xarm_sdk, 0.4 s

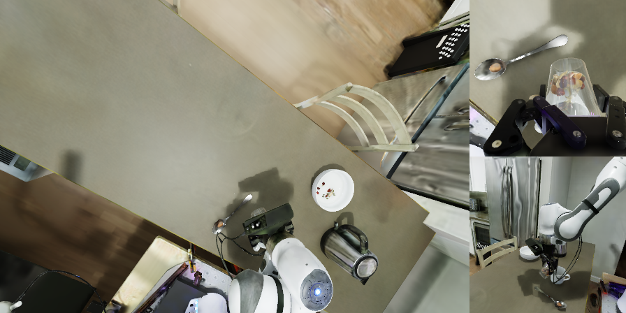R 439 91 103, -3 -4 -100, 81 -59 0, 69. Camera 576 465 771, -1 -24 -97, 57 -80 19
arm.set_servo_cartesian([438.5, 90.8, 102.8, -179.9, 3.2, 54.2])
arm.set_gripper_position(662)

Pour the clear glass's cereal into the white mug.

arm.set_servo_cartesian([441.7, 91.4, 113.9, -179.6, 2.0, 55.2])
arm.set_gripper_position(275)
